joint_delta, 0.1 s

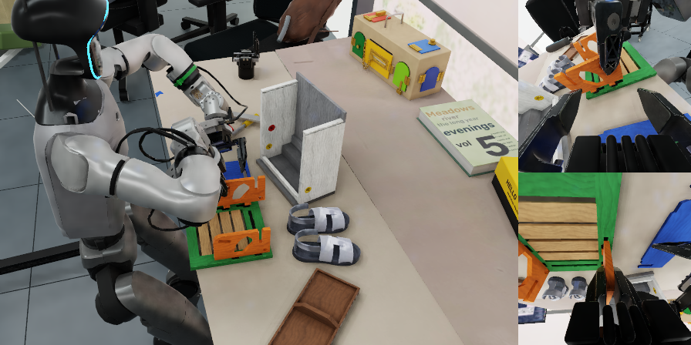R joints -79 -41 81 -31 -35 7 84, 239 -25 60, 33 -1 -94, 2 100 0, 8. L joints -71 58 -108 15 -49 -46 -32, 248 30 63, -5 -92 -39, -92 19 -33, 79. Camera 159 -756 767, 16 73 -67, 98 -21 0

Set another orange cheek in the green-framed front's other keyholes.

R454494544497529524468492 L528504486477451530507501
